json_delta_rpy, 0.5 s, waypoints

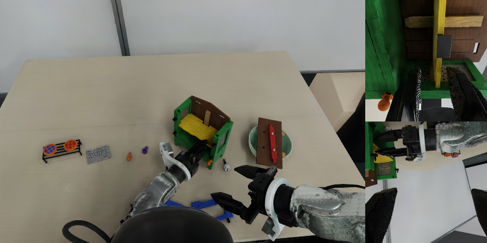R 219 -101 237, 52 63 -57, -71 69 12, 76. L 387 -76 112, 76 -65 -1, 1 -1 100, 27. Camera 19 2 671, 63 -3 -78, -2 -100 2

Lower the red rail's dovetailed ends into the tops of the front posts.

{"right": {"position": {"x": 1.7, "y": -3.8, "z": -0.8}, "rotation": {"roll": 22.0, "pitch": 2.8, "yaw": -0.1}, "grip": 0.82}, "left": {"position": {"x": -23.3, "y": 30.8, "z": 7.3}, "rotation": {"roll": 7.5, "pitch": -9.3, "yaw": -0.9}, "grip": 0.47}}
